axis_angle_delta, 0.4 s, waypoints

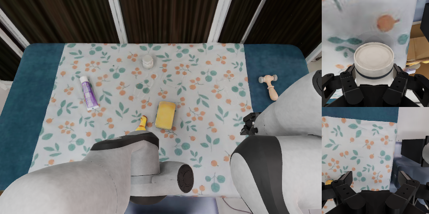R 330 -242 305, -2 0 -100, -100 -2 2, 85. L 306 113 37, 13 57 -81, -97 23 0, 63. Camera 211 -16 867, 41 0 -91, -3 -100 -1

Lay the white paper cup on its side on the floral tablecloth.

left position: -0.1 0.1 0.4; rotation: -0.12 -0.79 -0.61 0.6; gripper: 6.3
